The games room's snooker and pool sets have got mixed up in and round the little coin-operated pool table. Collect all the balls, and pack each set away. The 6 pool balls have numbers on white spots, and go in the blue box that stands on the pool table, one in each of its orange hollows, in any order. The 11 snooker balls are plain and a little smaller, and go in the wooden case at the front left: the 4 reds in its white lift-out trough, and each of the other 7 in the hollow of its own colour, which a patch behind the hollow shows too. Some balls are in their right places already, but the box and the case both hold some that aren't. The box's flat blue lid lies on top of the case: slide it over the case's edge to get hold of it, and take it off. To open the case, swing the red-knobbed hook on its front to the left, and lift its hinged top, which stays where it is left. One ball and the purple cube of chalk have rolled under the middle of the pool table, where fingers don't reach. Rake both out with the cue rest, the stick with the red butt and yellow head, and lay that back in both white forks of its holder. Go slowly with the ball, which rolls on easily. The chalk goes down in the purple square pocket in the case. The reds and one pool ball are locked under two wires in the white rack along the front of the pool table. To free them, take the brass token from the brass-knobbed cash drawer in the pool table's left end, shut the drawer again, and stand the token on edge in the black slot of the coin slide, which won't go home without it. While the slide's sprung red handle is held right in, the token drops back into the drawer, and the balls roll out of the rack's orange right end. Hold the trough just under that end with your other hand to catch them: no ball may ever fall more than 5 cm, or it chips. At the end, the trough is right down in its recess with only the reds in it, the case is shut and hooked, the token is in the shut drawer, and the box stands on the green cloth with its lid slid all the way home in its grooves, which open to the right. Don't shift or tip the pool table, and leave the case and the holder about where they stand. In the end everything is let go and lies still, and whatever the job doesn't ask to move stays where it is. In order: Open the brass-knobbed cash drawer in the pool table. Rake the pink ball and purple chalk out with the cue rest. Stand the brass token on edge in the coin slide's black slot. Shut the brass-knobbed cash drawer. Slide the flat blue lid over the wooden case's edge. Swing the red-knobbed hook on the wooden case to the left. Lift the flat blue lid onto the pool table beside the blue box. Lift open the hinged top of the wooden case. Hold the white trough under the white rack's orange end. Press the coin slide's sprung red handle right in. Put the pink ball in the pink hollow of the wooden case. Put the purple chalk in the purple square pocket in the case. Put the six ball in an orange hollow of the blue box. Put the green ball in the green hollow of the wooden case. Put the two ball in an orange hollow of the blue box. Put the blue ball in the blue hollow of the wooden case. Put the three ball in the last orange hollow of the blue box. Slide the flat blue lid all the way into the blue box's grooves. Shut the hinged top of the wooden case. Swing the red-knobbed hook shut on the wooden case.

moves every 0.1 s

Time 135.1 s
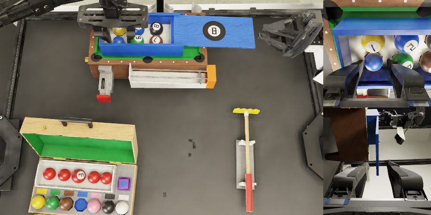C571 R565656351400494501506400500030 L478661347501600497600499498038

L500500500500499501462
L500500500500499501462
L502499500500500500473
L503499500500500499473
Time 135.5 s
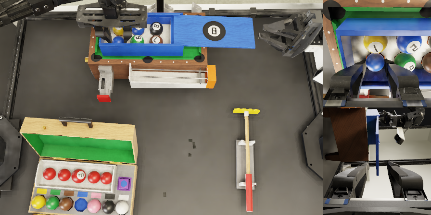C571 R565656351400494501506400500030 L478661348500600497600500499028

L503499501501500499473
L503499501
L502499500
L502486500
L502473500
L500460495500502500490
L499452490501503499490
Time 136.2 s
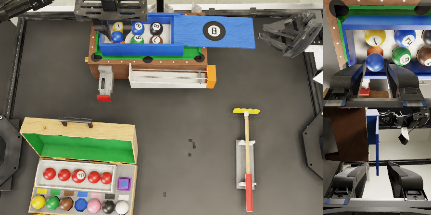C571 R565656351400494501506400500030 L478655348499600496600501499028

L495458474502509498490
L492467457502515496490
L489477438503523495490
L485483428504527494490
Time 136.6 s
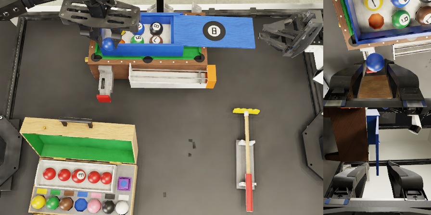C571 R565656351400494501506400500030 L475644336501600498599499485028

L483485423505530492490
L482486422505532491490
L481488423505534490490
L481490424505536489490
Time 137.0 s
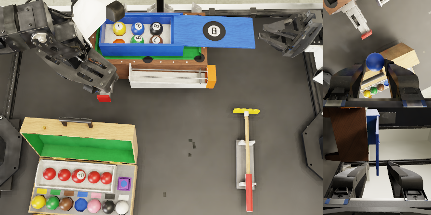C571 R565656351400494501506400500030 L469638306514599502582490444028

L482497428505535491490
L483503432504534492490
L483520435503535498490
L482534436503536502490
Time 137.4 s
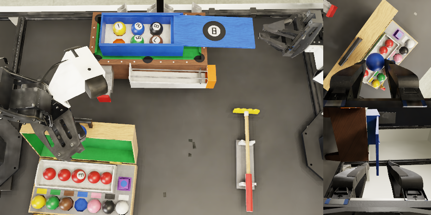C571 R565656351400494501506400500030 L464640282522598499551488415028

L483547440504536507490
L482554443505535510490
L482557447506533511490
L482558449506533511490
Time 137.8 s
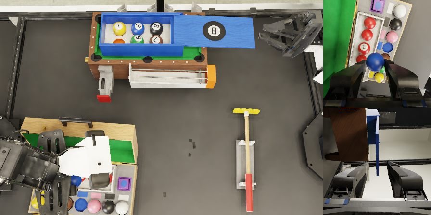C571 R565656351400494501506400500030 L459657262511599497512496401028

L486556462505525509490
L489555474504517507490
L493550488502508504490
L495547496501504502490
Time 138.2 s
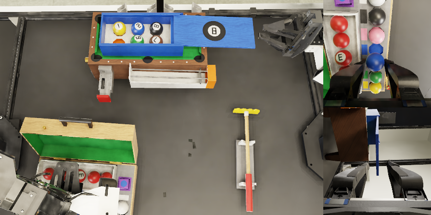C571 R565656351400494501506400500030 L457673254505600500495500400028

L496537499
L495530500
L495518500
L495511500
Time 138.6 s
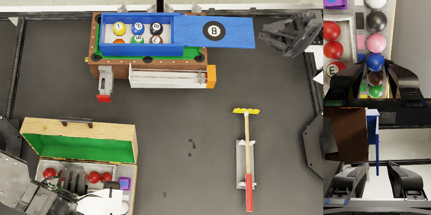C571 R565656351400494501506400500030 L457683254505600499494500400028

L495506500
L496504500
L496504499
L496504499
L496503500
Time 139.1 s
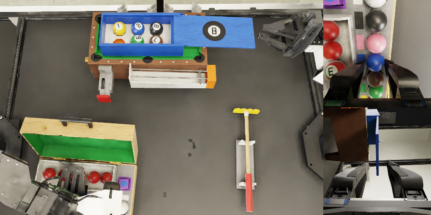C571 R565656351400494501506400500030 L457684254505600500493500400028

L497502500
hold
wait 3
L500499500500500500514
L500500500500500500511
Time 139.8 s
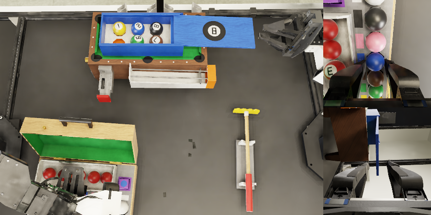C571 R565656351400494501506400500030 L456684254504600500493500400033

L500500500500500500509
hold
hold
hold
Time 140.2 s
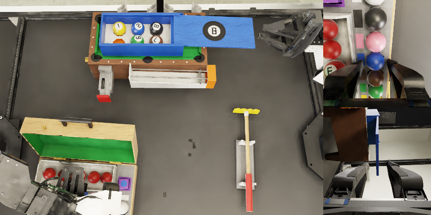C571 R565656351400494501506400500030 L456684254504600500493500400038

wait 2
L500488500
L500477500
L502470504501500498500
L503470508501500496500
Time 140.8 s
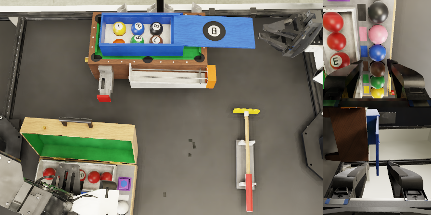C571 R565656351400494501506400500030 L455679255503600502492502400038

L502472523504499494500
L502474536506497493500
L501482541507496495500
L499490538508496498500
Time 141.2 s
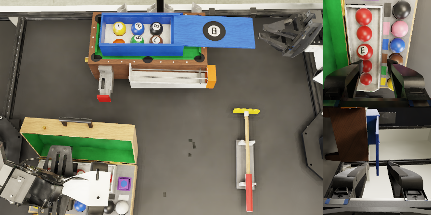C571 R565656351400494501506400500030 L455671265508599509494509401038

L499503525506497501500
L500514515505498502500
L500512507503499501500
L501506504
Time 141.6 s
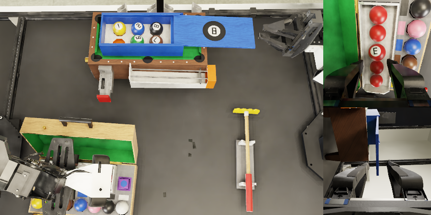C571 R565656351400494501506400500030 L454674270507599514494514401038

L501502503
L501501502
L501501502
L501501502
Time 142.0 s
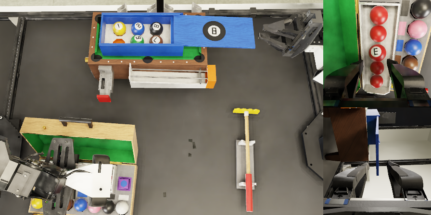C571 R565656351400494501506400500030 L454674270507599514495514401038

hold
hold
hold
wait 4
L499509500
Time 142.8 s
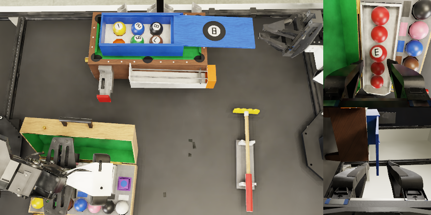C571 R565656351400494501506400500030 L454675270507599514496515401038

L499519500
L499523500
L500522500
L500513499
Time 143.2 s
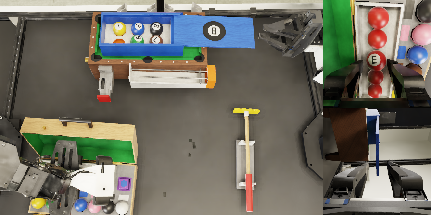C571 R565656351400494501506400500030 L454682270507599514496515401038

L500506500
L500502500
hold
hold
hold
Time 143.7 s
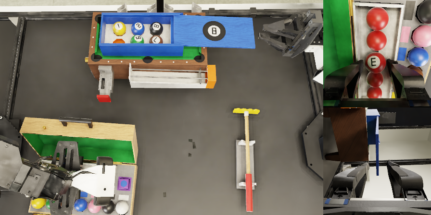C571 R565656351400494501506400500030 L454683270507599514496515401038

R492501500500500499494 L500500500499500500462
R484500502500500499494 L500500500499500500462
R478500500 L500500500500500500469
R476498500 L499500500500500500469
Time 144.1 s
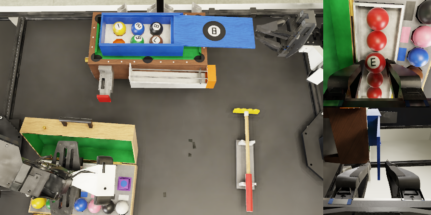C571 R561656351400495501505400501024 L454683270507599514496514401032

R484498501 L499487500500500500469
R492499502 L499474500
R498499503 L501456499
R498499502 L504444498
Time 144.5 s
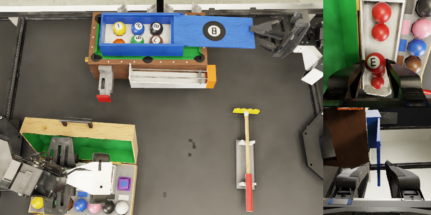C571 R558656351400495501505400501024 L453674271505599515496515401032

R498499502 L505437498
R498499502 L504435500499498498490
L507435512496488493490
L511434523493478489490
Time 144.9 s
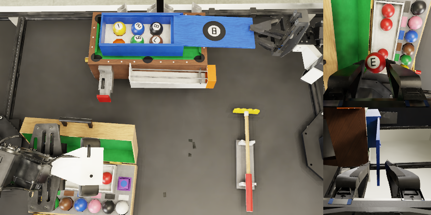C571 R558656352400495501505400501024 L454653273508599513505513401032

L516442539492467487490
L518449548492462488490
L520466555493460493490
L520479557494461498490
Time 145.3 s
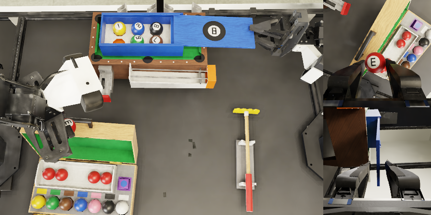C571 R557656352400495501505400501024 L459639288514599510544503410032

L521493561494461503490
L524501565494460505490
L525505568493461505490
L525506569493462504490
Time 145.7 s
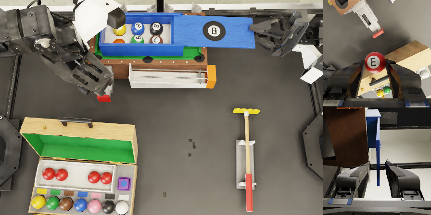C571 R557656352400495501505400501024 L467641314502600506585501448032

L525506569494464503490
L525506569495467502490
L523505563496471500490
L521503558497475498490
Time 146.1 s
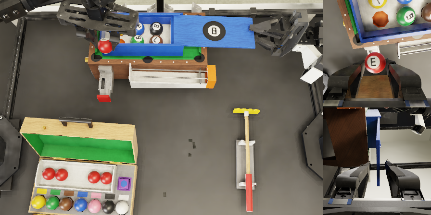C571 R557656352400495501505400501024 L473645336497600499598503482032

L516509541498483497490
L512516527499489498490
L509523512500495498490
L506527504501498498490
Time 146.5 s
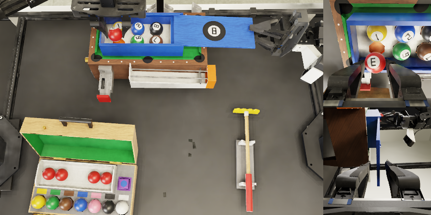C571 R557656352400495501505400501024 L477652348498600496600502499032

L503524500
L502520499
L502510499
L501502499
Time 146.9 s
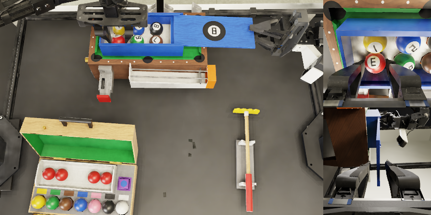C571 R557656352400495501505400501024 L478661348499600496600501499032

L501497499
L501498499
L501497499
L501497499
L501498499
L501497499
L501497499
L501497499
L501497499
L501497499
L501497499
R500500500500500500476 L501498499500501499514
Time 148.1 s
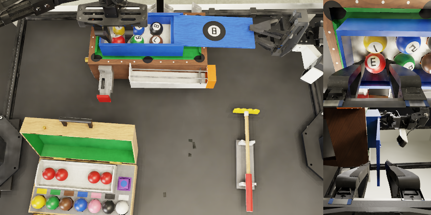C571 R557656352400495501505400501018 L478660348499600497600501500032

R501500501500500500476 L500498500500501499507
R501500501500500500489 L500499499500501500505
hold
hold
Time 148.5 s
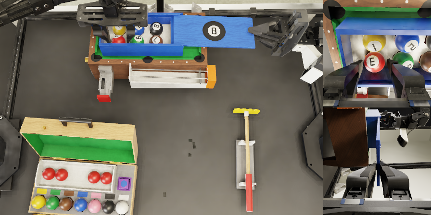C571 R557656352400495501505400501004 L478660348500600497600500499039

hold
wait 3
L500488500
L500475500
L499466502501504498500
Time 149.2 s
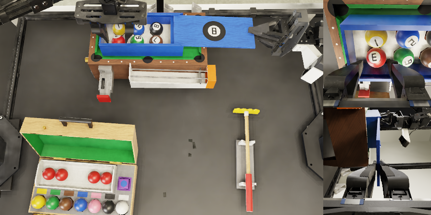C571 R557655352400495501505400500004 L477656347498600496600502498039

L499463503501509497500
L499473503501511496500
L498484504501511497500
L496492505501515496500
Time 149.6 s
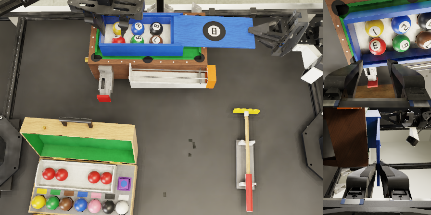C571 R557655352400495500505400500004 L476649347500600497598499482039

L495495506501519495500
L491496508501527494500
L488498508501533494500
L487499508502536493500
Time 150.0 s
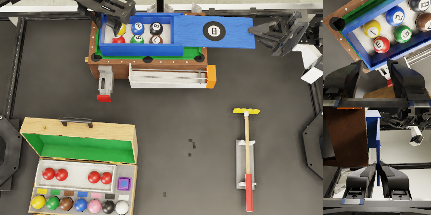C571 R557655352400495500505400500004 L473647349505600497584494445039

L487499507504536493500
L488499507504537493500
L488500507504537494500
L487502507505537494500
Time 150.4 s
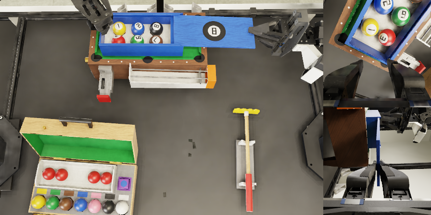C571 R557655352400495500505400500004 L469647350510599499551494414039

L487502507505536494500
L489502506505530495500
L492503505504524496500
L495506504502517497500
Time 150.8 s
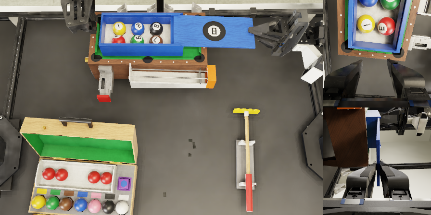C571 R557655352400495500505400500004 L465648352515599500508499400039

L496508503501512497500
L498520503501506498500
L500529503
L504528502
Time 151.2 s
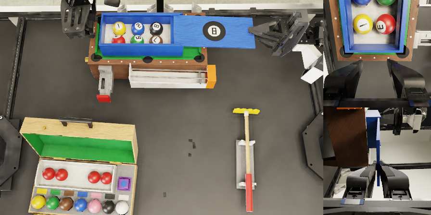C571 R557655352400495500505400500004 L464652352517599501499502400039

L506525502
L505518501
L504511501
L503508500
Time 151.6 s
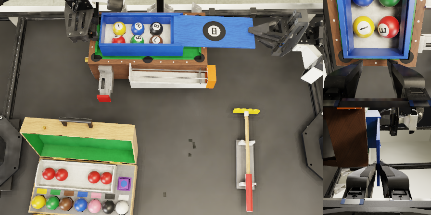C571 R557655352400495500505400500004 L465657353517598502499502400039

L503507500
L503507500
L502507500
L502504500
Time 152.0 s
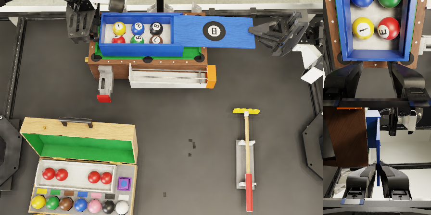C571 R557655352400495500505400500004 L465658353517598501499501400039

L501503500
hold
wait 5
R499496500500501498496
R499492500501501496496
